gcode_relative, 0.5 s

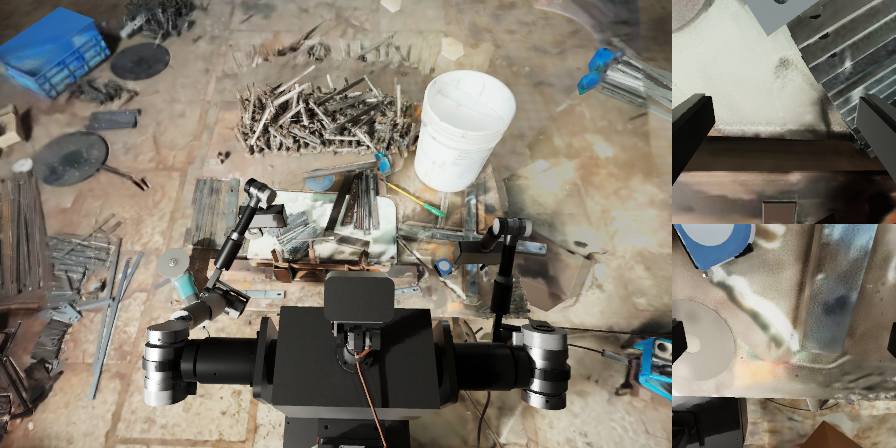R 400 -412 130, 1 0 -100, 1 -100 0, 82. L 535 298 109, -1 -4 -100, 2 -100 4, 58. Camera -158 24 1364, 51 2 -86, 2 -100 -1

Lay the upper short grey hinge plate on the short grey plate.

T2 G91 G1 X77.5 Y-63.6 Z6.8 A3.1 B-0.2 C-37.1 S58.3
